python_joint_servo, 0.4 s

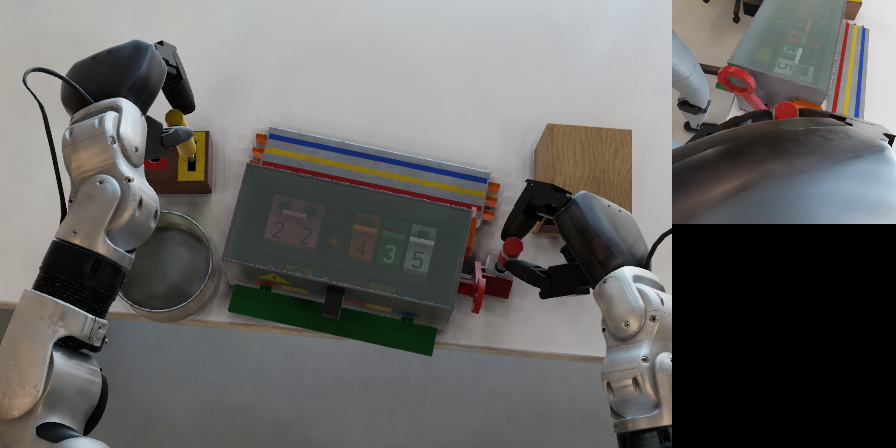R joints -14 -32 7 0 -18 15 26, 317 -128 92, -2 80 -61, 99 10 11, 16, tips -29 71 133, -27 91 125, -56 38 53. L joints -57 42 -36 25 15 37 -27, 408 179 143, 1 -53 -85, 100 7 -3, 15, tips 28 72 126, 28 93 123, 58 42 50. Camera 44 21 1020, 30 2 -95, 5 -100 0
right.servo_j([-0.250, -0.553, 0.119, 0.001, -0.320, 0.261, 0.453])
right.gripper.move(0.016)
right.move_thumb(-0.029, 0.071, 0.133)
right.move_index(-0.027, 0.091, 0.125)
right.move_middle(-0.056, 0.038, 0.053)
left.servo_j([-0.990, 0.740, -0.636, 0.433, 0.254, 0.647, -0.473])
left.gripper.move(0.015)
left.move_thumb(0.028, 0.072, 0.126)
left.move_index(0.028, 0.093, 0.123)
left.move_middle(0.058, 0.042, 0.050)

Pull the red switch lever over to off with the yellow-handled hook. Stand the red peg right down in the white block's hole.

right.servo_j([-0.252, -0.547, 0.125, 0.037, -0.325, 0.229, 0.432])
right.gripper.move(0.000)
left.servo_j([-0.970, 0.729, -0.645, 0.436, 0.263, 0.642, -0.446])
left.gripper.move(0.000)
left.move_index(0.029, 0.094, 0.123)
